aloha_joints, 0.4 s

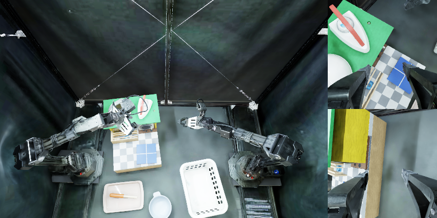R joints -36 -8 39 30 8 23, 233 -94 172, 39 68 -62, 24 -72 -65, 53. L joints 24 -24 15 7 60 -20, 165 158 327, 35 -53 -77, -76 -64 10, 51. Camera -218 11 1244, 44 0 -90, 2 -100 0
[0.425, -0.423, 0.261, 0.127, 1.054, -0.357, 0.85, -0.625, -0.144, 0.679, 0.523, 0.140, 0.406, 0.89]

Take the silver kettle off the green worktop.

[0.599, -0.392, 0.100, 0.025, 1.250, -0.192, 0.85, -0.722, -0.225, 0.692, 0.845, 0.318, 0.182, 0.76]
